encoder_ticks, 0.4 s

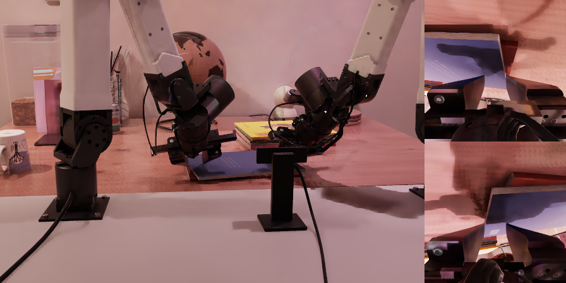R joints 41 93 22 28 11 21, 276 -95 22, 64 35 -69, -33 93 17, 31. L joints -58 92 24 14 -37 -51, 244 106 24, 73 -7 -68, -3 99 -14, 30. Camera -699 153 296, 97 -8 -24, -9 -100 0
2516,3110,2302,2372,2168,2290,31,1386,3100,2326,2203,1629,1468,30

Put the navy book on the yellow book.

2507,3008,2319,2297,2060,2267,30,1387,2992,2337,2187,1711,1493,29
